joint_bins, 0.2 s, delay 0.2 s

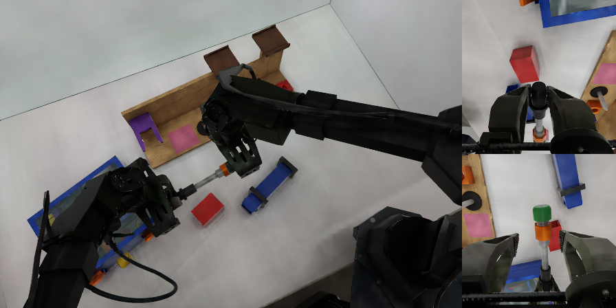R joints 30 10 11 0 69 123, 337 -86 201, -1 0 -100, -100 6 1, 49. L joints -27 13 21 -24 50 -103, 330 54 147, -2 -32 -95, 100 0 -2, 20. Camera 153 15 763, 31 -17 -94, -51 -86 -1

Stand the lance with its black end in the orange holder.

128 128 128 128 128 128 180 128 129 124 130 131 127 0
